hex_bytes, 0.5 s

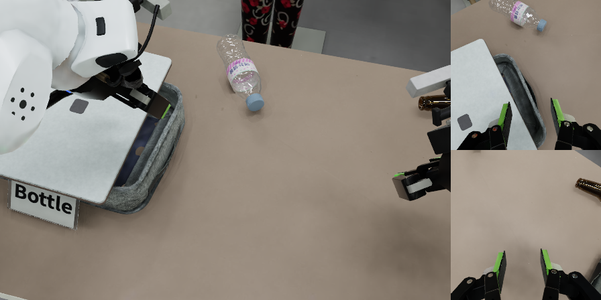R 264 610 394, -13 86 49, 92 -8 37, 51. L -112 573 493, 35 86 36, 78 -7 -62, 57. Camera 747, 0 81 58, 100 0 0

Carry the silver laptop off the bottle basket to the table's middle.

A4D5218928D97B593E6BF79A6386937257D76B35B3
